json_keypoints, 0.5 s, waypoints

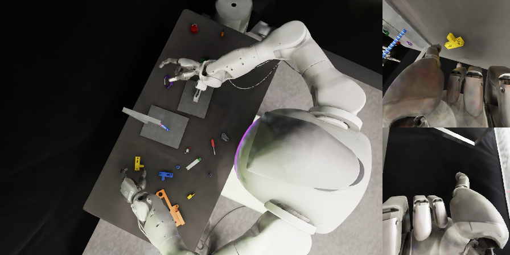R 581 -131 186, 55 84 3, -71 44 54, 93, tips -67 -32 200, -70 -143 201, -29 -70 100, -9 -76 95, 8 -85 85. L 539 332 60, 22 -45 -86, 89 45 -1, 67, tips -54 59 198, -54 139 197, -23 78 97, -4 79 90, 17 85 83. Camera 347 107 1089, 4 -9 -100, -90 -44 0
{"right": {"points": [515.7, -231.1, 182.9, 621.3, -155.6, 155.5, 541.0, -105.4, 217.1], "thumb": [-66.8, -32.5, 200.2], "index": [-69.6, -143.1, 200.7], "middle": [-29.2, -70.3, 100.1], "ring": [-9.1, -75.6, 95.2], "little": [8.4, -85.1, 84.8]}, "left": {"points": [512.2, 385.9, 164.1, 577.6, 351.3, 60.1, 499.6, 312.3, 60.5], "thumb": [-54.1, 59.5, 197.5], "index": [-54.0, 138.8, 197.4], "middle": [-23.5, 77.7, 97.1], "ring": [-3.7, 78.7, 90.5], "little": [16.5, 85.3, 83.2]}}

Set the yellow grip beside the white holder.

{"left": {"points": [510.0, 380.0, 147.9, 570.6, 342.6, 43.9, 501.2, 308.7, 44.4], "thumb": [-52.0, 64.7, 197.2], "index": [-51.4, 132.7, 197.3]}}
